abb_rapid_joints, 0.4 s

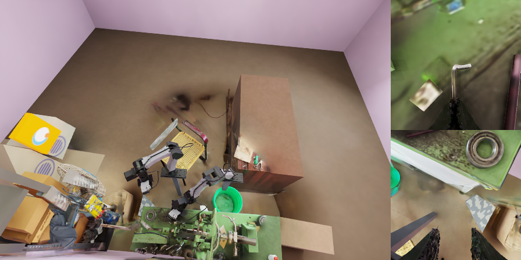R joints -58 73 66 -79 -27 -83, 177 -363 179, 41 20 -89, 43 -90 0, 29. L joints -55 124 71 7 -15 -13, 337 -180 13, 59 -41 -69, -58 -81 -1, 4. Camera 468 -17 1470, -52 -4 -85, -7 100 0
T_ROB_R: MoveAbsJ [-57.6,72.9,65.6,-79.2,-27.1,-83.0], vmax, fine, tool0;
T_ROB_R: g_MoveTo 28.5;
T_ROB_L: MoveAbsJ [-55.1,123.6,70.9,7.4,-15.5,-13.2], vmax, fine, tool0;
T_ROB_L: g_MoveTo 4.3;

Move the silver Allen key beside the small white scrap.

T_ROB_R: g_MoveTo 29.0;
T_ROB_L: MoveAbsJ [-55.4,117.7,67.7,7.4,-14.8,-13.4], vmax, fine, tool0;
T_ROB_L: g_MoveTo 0.0;
